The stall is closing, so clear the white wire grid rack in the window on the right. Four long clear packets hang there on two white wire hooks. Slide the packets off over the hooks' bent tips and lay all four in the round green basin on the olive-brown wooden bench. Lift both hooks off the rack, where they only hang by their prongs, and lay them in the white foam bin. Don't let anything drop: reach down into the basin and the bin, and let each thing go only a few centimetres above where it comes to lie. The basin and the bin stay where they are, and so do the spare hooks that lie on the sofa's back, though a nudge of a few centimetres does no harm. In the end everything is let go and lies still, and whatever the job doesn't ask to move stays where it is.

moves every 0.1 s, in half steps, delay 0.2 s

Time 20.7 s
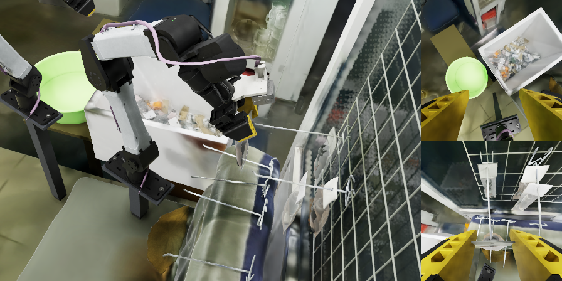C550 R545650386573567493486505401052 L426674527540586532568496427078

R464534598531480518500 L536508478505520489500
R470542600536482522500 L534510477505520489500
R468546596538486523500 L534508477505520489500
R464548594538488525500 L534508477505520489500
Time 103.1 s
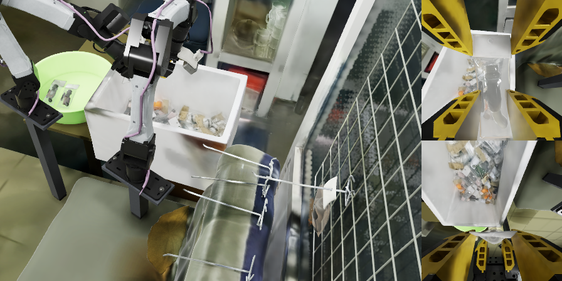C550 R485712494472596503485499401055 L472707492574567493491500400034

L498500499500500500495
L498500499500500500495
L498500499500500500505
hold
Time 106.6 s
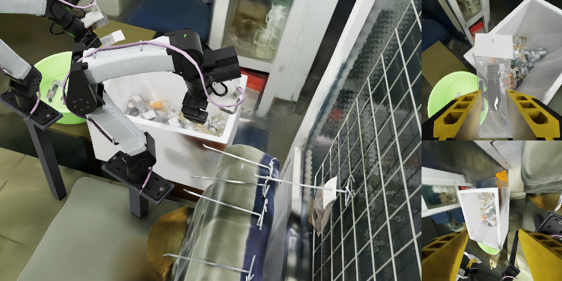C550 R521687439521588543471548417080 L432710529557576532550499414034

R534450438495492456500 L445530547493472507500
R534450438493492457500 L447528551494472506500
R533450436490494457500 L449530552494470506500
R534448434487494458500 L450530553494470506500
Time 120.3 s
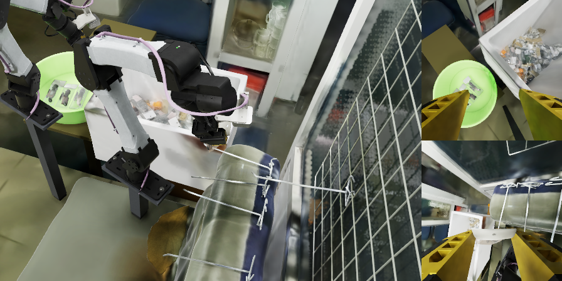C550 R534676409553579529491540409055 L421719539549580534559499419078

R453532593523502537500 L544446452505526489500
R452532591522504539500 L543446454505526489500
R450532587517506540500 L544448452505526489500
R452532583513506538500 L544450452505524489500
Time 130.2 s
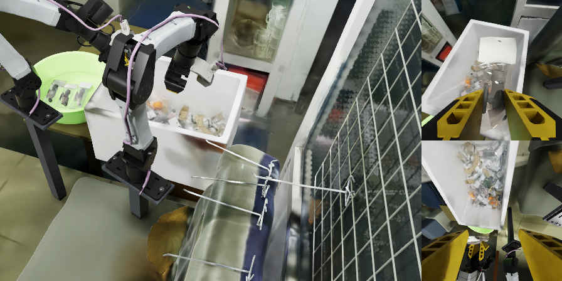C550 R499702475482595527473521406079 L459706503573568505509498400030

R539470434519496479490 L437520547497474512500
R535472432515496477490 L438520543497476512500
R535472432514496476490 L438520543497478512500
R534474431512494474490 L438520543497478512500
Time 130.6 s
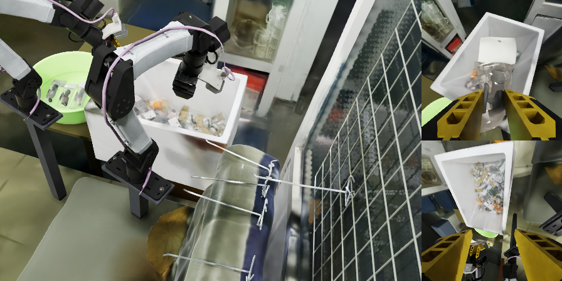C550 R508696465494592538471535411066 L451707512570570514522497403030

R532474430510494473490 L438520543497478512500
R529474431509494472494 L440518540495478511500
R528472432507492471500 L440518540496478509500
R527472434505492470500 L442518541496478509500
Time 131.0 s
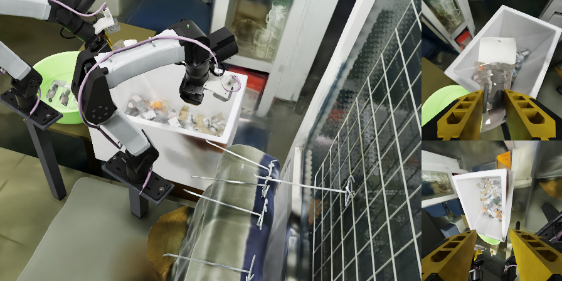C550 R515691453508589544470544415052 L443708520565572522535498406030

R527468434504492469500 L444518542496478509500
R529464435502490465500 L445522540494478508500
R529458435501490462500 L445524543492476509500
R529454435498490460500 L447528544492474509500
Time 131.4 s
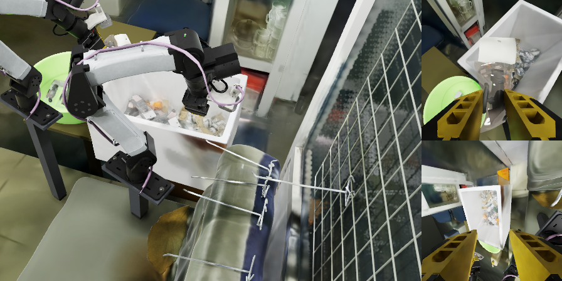C550 R521688440521587545470549418051 L435709527560574530546498411030

R528454437495490461500 L447528544490474508500
R526452438493490460500 L450528546492474509500
R528452437490490460500 L450528551493472507500
R529454435488492461500 L452528555493470507500
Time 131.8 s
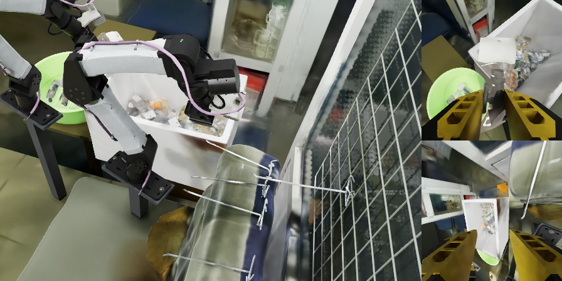C550 R527682427536583542474552419051 L427712533554577534557496418030

R530456433485492461500 L451526559496468507500
R528456432482492462500 L453528560496466507500
R528454432479494462500 L455530561496464507500
R529452431477494463500 L456534562494462506500
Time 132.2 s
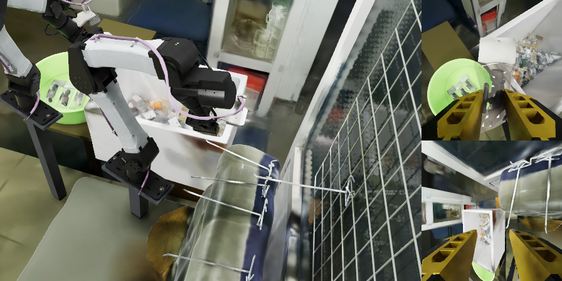C550 R531677414550579535477551417051 L421718540547580536567493426030

R529452428474496463500 L456536562494462506500
R531450424469498463500 L457540561492462504500
R532448423467498463500 L459542559492460504500
R531446420464500464500 L461544558492460504500
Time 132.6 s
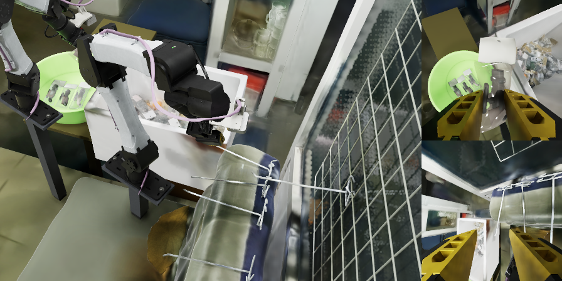C550 R534672402561575526479547414051 L416724547540583538578491438030

R532444416461502465500 L462546557492460504500
R530444412457504467500 L464548555492460504500
R530440412455504470500 L462550554491458503500
R527438408451506472500 L462552554491458503500
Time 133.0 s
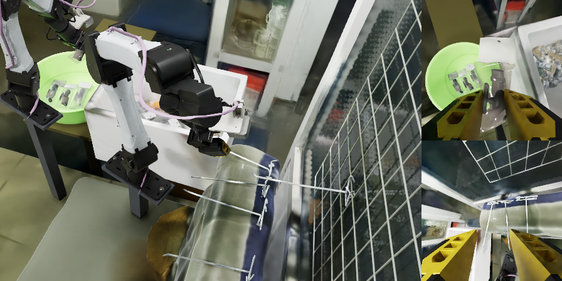C550 R537667389571570512479537409051 L412732553533586538587488452030

R526438407450508474500 L461552551491460503500
R520452429458506480500 L468536541495468504500
R518454433462506482500 L470532535495472504500
R516458436462506485500 L472528532495474504500
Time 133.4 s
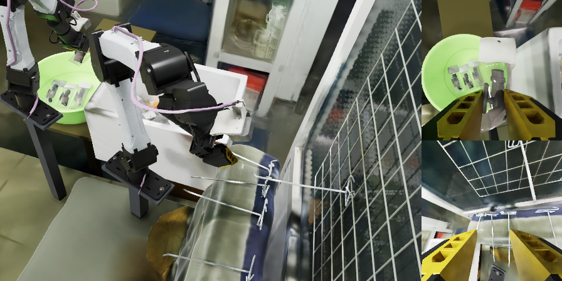C550 R539661376578563497477524406051 L408740560526589538594486468030

R515460433464508486500 L472532532495474504500
R513466444469506489500 L473530523494478506500
R518472452475504491500 L475526517494482506500
R517478456481502492500 L477522516496484507500
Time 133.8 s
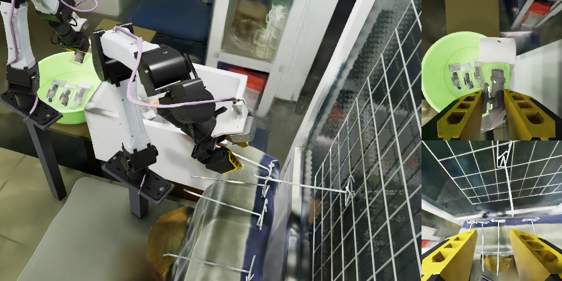C550 R541657369581558487475514404051 L406743564523590538596485477030

R518480459483500493500 L477520516497484505500
R517480463484500494500 L478522512497486505500
R518478466483500493500 L478522512495486504500
R517474468483500493500 L478522512494486506500
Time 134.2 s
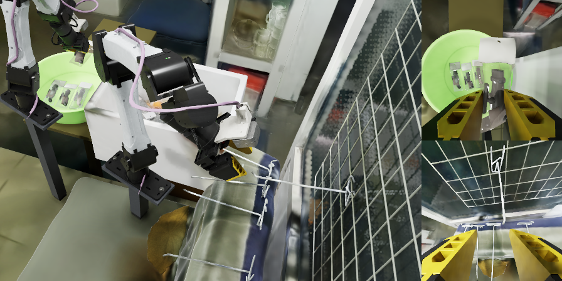C550 R543657365581557485474512404051 L406745566521590538597485481030

R517472468483500493500 L480522513494486506500
R513472473483500493500 L480518508496488507500
R510474478483500493500 L479518506496490507500
R507474483486500493500 L481516504497492505500
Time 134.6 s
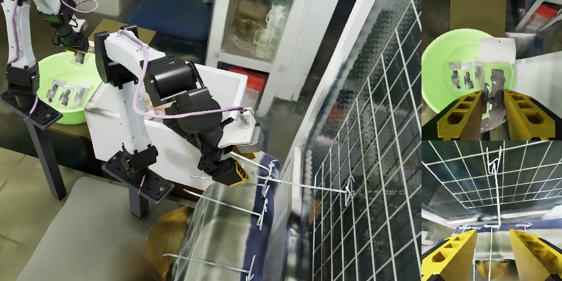C550 R544657362581557484473511404051 L405746567520590538598485484029

R507476486486500493500 L483514503497492505500
R507476486486500493500 L483514503497492505505
R507476486486500493500 L483516503497492505500
R505480489489498495500 L484514502497494505500
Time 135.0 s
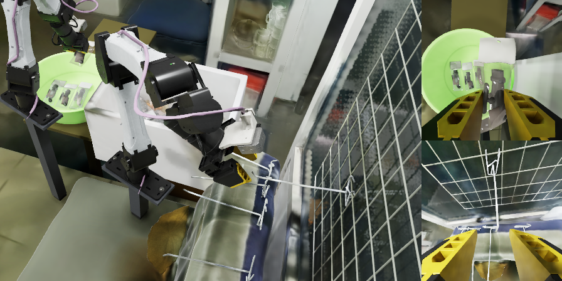C550 R545656361581556483473510404051 L404747567520590538598485485029

R503486492491498496500 L489506502498496503500
R501490496494500498500 L493500503
R501498496
hold
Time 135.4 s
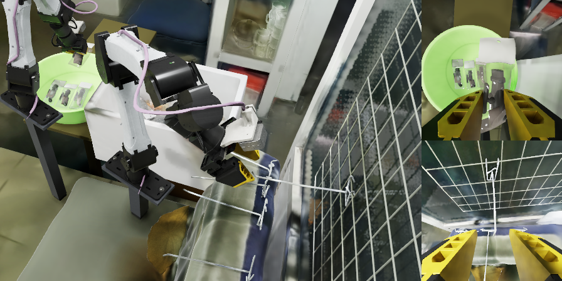C550 R546654360583553481474506404051 L403748568517591537598487488029

L501502496
L502504494
L501502496
L501502496
L501502496
hold
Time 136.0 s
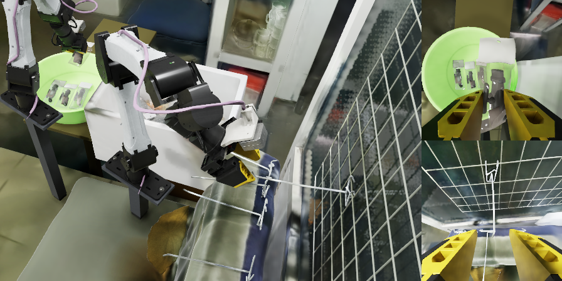C550 R546653359583552480474505404051 L402748568517591537598487488029

hold
hold
R514500497502500501492 L506524499500500500490
R526500493502500501492 L511548498
R540500490500498500491 L518572498
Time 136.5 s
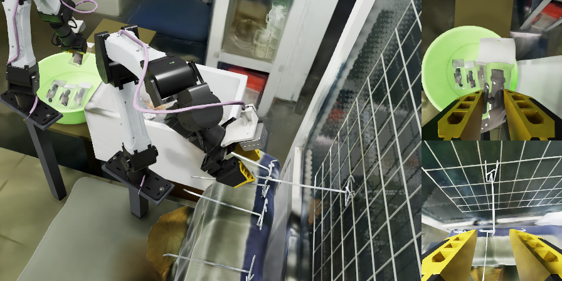C550 R546653359583553480473504404049 L402748568517591537598487488029

R547498490501498498495 L522580495
R553494489 L526580498
R554490488 L527576503508500498490
R555488486 L526574508510500499490
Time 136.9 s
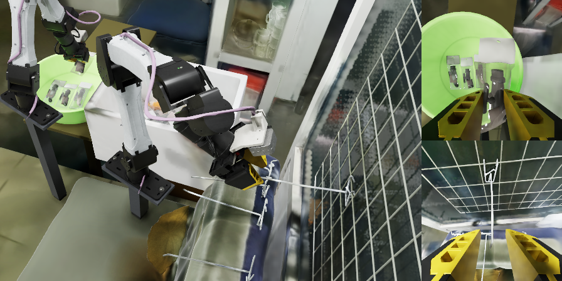C550 R551654357582554480474504403039 L404760567516593533599487489029

R555490486 L526574508510500499490
R556490484 L526572508510500499490
R556492484 L526572512511498498490
R555492486 L527568520511498498490
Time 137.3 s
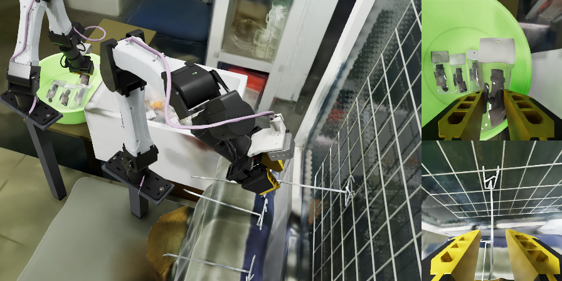C550 R558654355582554481475504403039 L407775565516593532599487489028

R554494488 L528568523513498499490
R550496490 L526568519511500498490
R550498490 L522572514511500498490
R544500491 L515574510508500498490
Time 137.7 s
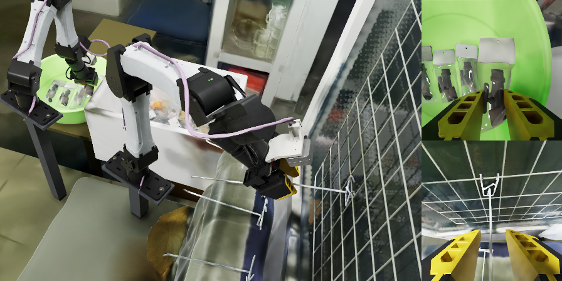C550 R566654352582554480474504403039 L410788565516593533599487489028

R540504493 L511576509508500498490
R534504496 L509568511508500498490
R528502497 L508560510508500498490
R526502498 L507542507507500500490
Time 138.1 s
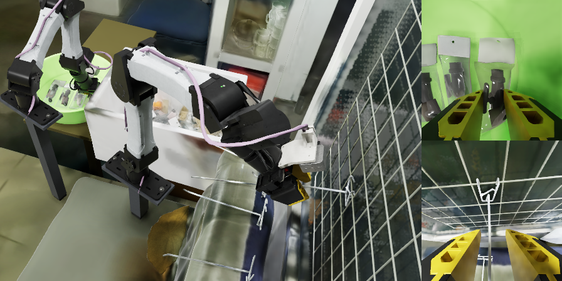C550 R572655351582554480474504404039 L411802565516593534599487490028

R524502499 L507530507506502499490
R521500502501500496492 L507516507506502499522
R517498504502500497492 L508514506504502501522
R514500504502500497484 L506512502504502501515
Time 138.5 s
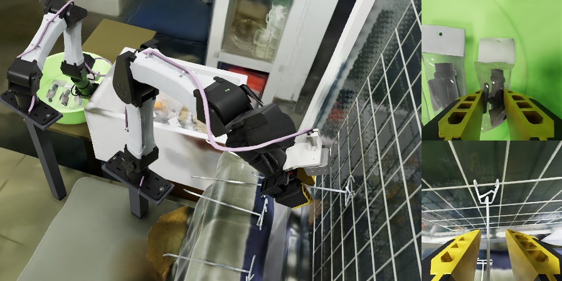C550 R574656350582554479474503404037 L411808565516592535599487490031

R514502504502500497484 L503506492
R513502506502500497484 L503504492
R513502506504500498488 L502504489
R508504503503500499490 L502504489
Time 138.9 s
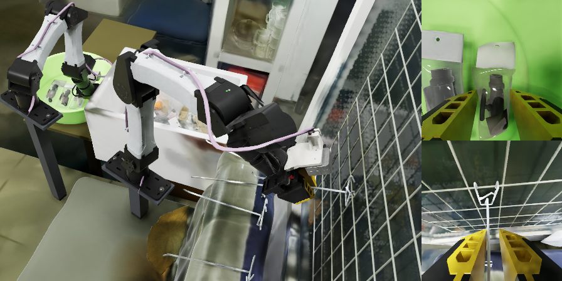C550 R574656350582553479474503404016 L412809567517591537599486489049

R504504498503500499494 L501504488
R502504494 L500502493
R503504495
R504504498
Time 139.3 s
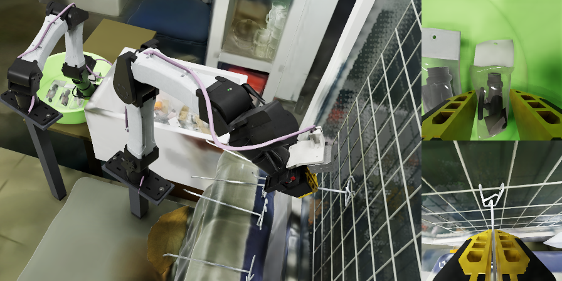C550 R575655351583553480474504403003 L412810566517591537598487489049

R501496498
R498486499
R496478499
R493470503
R493468503
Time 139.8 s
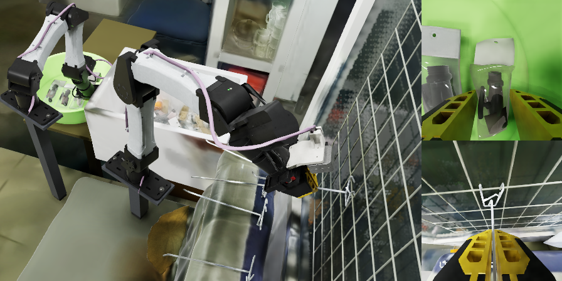C550 R575655351582553481474505403003 L412810566516591537598487489049

R492464502
R489460502496500495498
R486456503494500494498
R483452503493500493498
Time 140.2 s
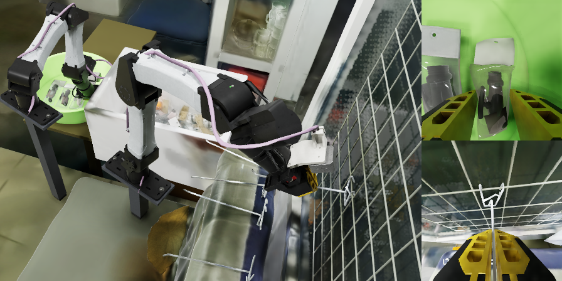C550 R575655351581556482474506404003 L412810566516591537598487489049

R482450502494500491498
R483452503494500491498
R483452503492500490498
R483452503492500490498
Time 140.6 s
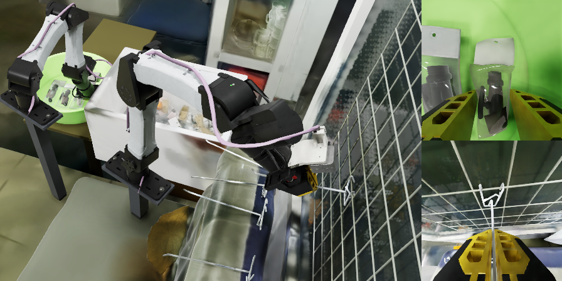C550 R575655351580557482474507404003 L412810566516591537598487489049

R483452503492500490498
R483452503492500490498
R483456503491500492498
R489474512496498495498
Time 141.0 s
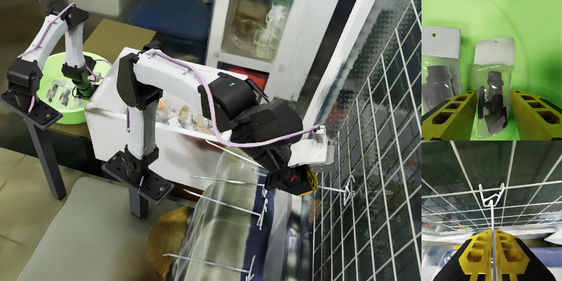C550 R574653351581556482474506404003 L412810566516591537598487489049

R495492511
R500506507
R502512504
R501512503
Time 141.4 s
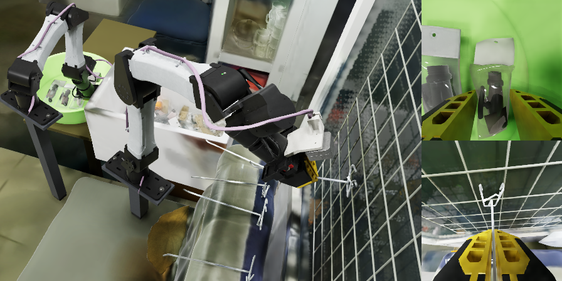C550 R573647351583551479473504404003 L412810566516591537598487489049

R501512503
R502512501
R502512501
R502512501
R502510501
R503510499
R503508499
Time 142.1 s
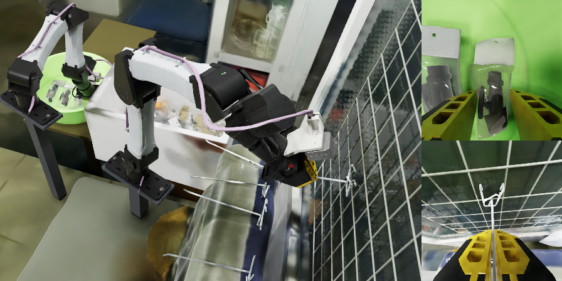C550 R572647351583552480474505404003 L412810566516591537598487489049

R501508498
R482508502 L500484500
R461506508 L500466500
R445506518 L501444503
R431492528500500500498 L503422517
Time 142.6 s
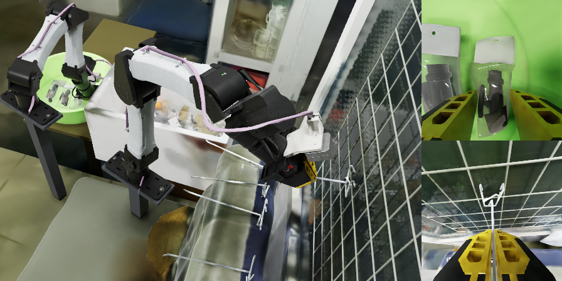C550 R572649352583553481474506404003 L412810564516592536599487489049

R440488554502498501498 L506404530508500498500
R455498571507496504498 L506398528508500498500
R471518584514494512498 L496400517506500499531
R480532588519496515498 L487402508503500502531
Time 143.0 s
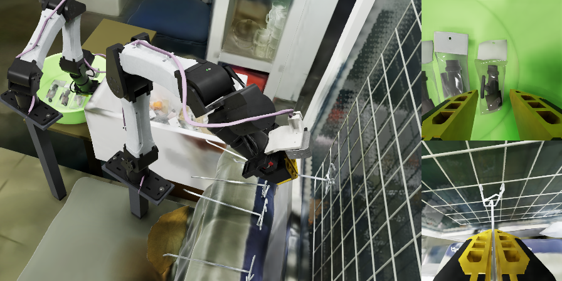C550 R563650355582554481473507404003 L412800564516592536599487489049

R488528562516500513498 L487432506502500501516
R483528558516506513498 L481432504502500504500
R482526560517508514498 L470430502
R483520551512506511498 L472440498
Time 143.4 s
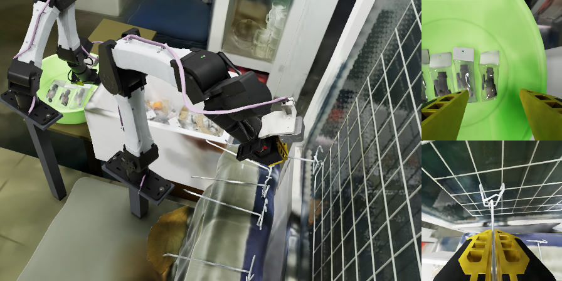C550 R561654368579560489478512403003 L412786564516591537598487488079

R481520554514506512498 L468430508507500504500
R479524558513508513498 L465426506508500506500
R483520547511508512498 L468442498504500505500
R481522554511508512498 L465434503506500506500
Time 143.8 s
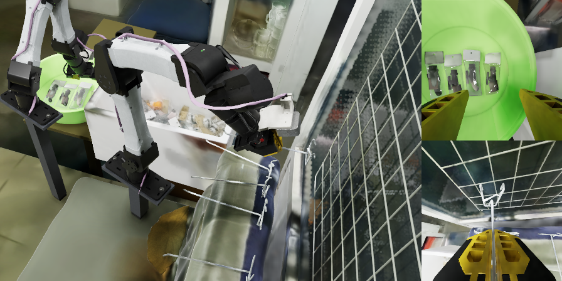C550 R560657378576565494478518404003 L408777563515591538599489489079

R478524555513510513498 L462428503507500507500
R480522542509510511498 L465442498504502505500
R479522551508510513498 L461434501506500506500
R477524552507510514498 L460432500506502506500
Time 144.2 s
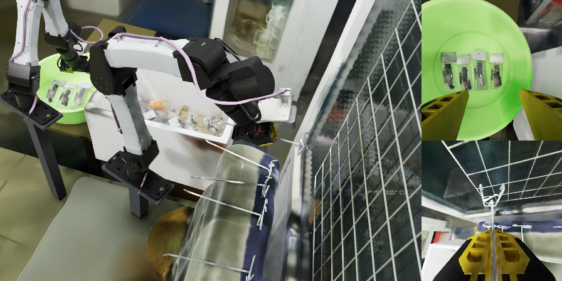C550 R559662388571570500478522405003 L404768562513591540599491489079

R481520543507510512498 L467446492503502507500
R479522546507510512498 L464436496506502506500
R478524548506512513498 L461432493504502508500
R478520536504512512498 L465446491501502506500
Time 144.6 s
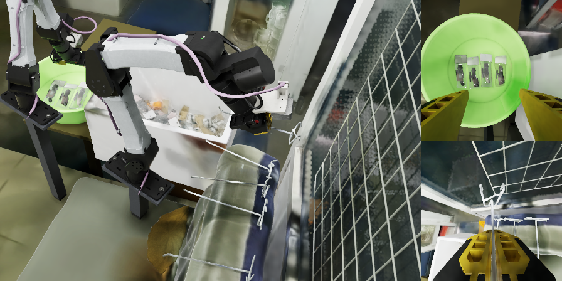C550 R558665398567574504478525406003 L399758562511590542599493489079

R477522545503512514498 L463438495503502507500
R476526547503514514498 L462436489503502507500
R472534561501512517498 L459428490503502507500
R471536565502512518498 L459424492506502506500
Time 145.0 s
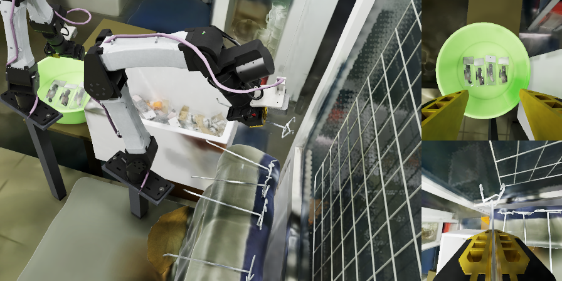C550 R556668406563578506476527407003 L395751561509589544599495489079

R470534559499516516498 L464438488503502507500
R471534555497518515498 L469446489501502506500
R471534555496518514498 L479460496
R472534553496518514498 L485472504
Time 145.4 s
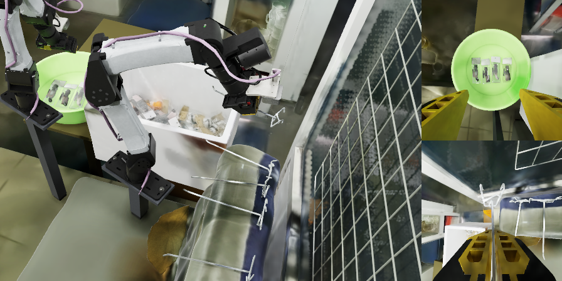C550 R552675422554583509476526407003 L389740559506589546599499489079

R475536553492518512498 L492478512
R476540551491518513498 L493480514
R476540551488518511498 L492478519507500500500
R477538549486520510498 L493476522507500500500
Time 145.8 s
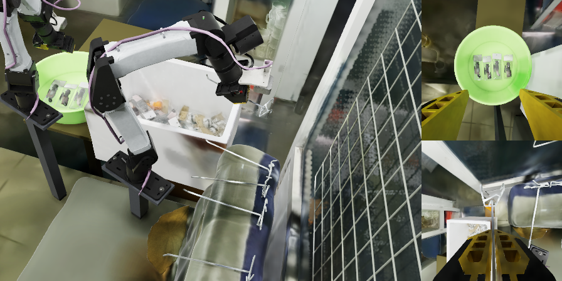C550 R547679435548587510475524406003 L387739557505590543599500489079

R476536551486518507498 L495478518507500500500
R475536548485518504498 L498484513507500500500
R476532547484518502498 L501492503
R476530547484516499498
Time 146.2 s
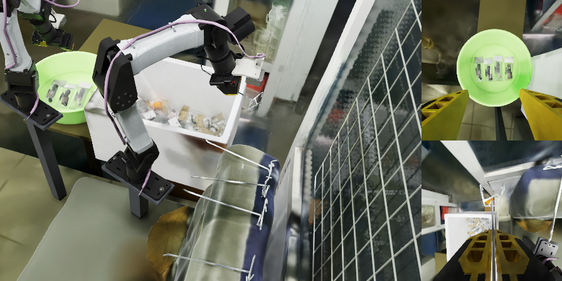C550 R542686448542590506473519406003 L386736559505589546599501489079

R478530548482516498498
R480526549483514493498
R479520551482514491498
R480514552484512487498
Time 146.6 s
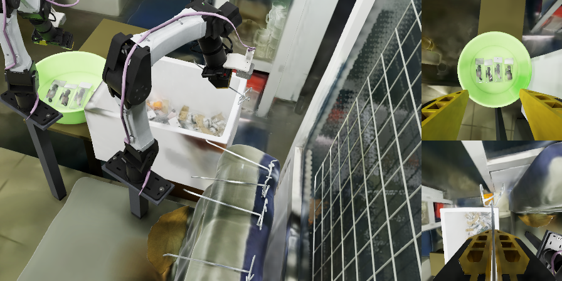C550 R537693460538592501472512405003 L386735559505588547599501489079

R482512553486512486498
R483514551485510483498 L501504498
R481514550484508480498 L501504498
R480514552484508480498
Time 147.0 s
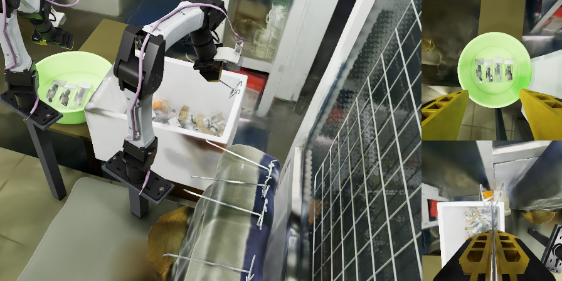C550 R531698472539592496473507404003 L386735559505588547599501489079

R480512552486506478498
R482512553487506477498
R480512552486504474498
R480512552487502472498
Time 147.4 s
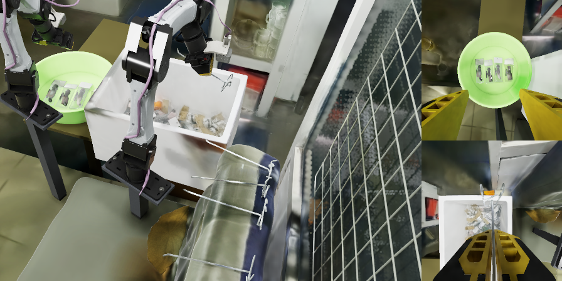C550 R526702483542591493475504403003 L386736559505588547599501489079

R480510552488500471498
R479510551489498469498
R480510552490498467498
R480510552490496467498
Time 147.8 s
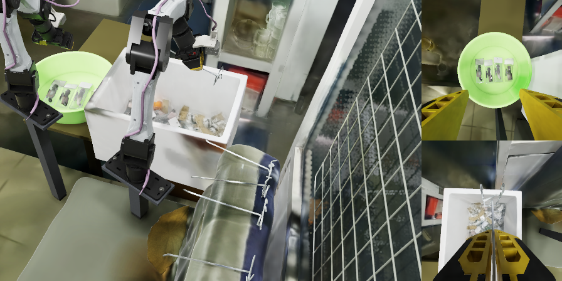C550 R519708496549587492478503402003 L386736559505588547599501489079

R481512550490496467498
R481514550490496467498
R482520546492496468498
R481526543492496468498
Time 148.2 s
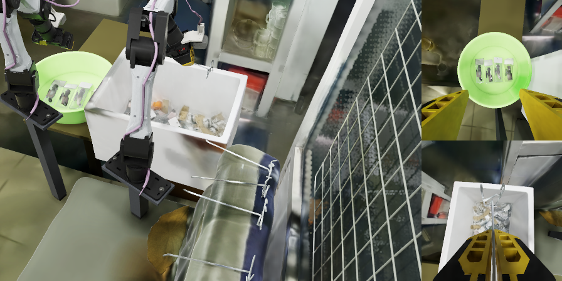C550 R513712508557582493483503401003 L386736559505588547599501489079

R483536537493498471498
R485542538494498472498
R487548534497500476498
R489552531497500479498
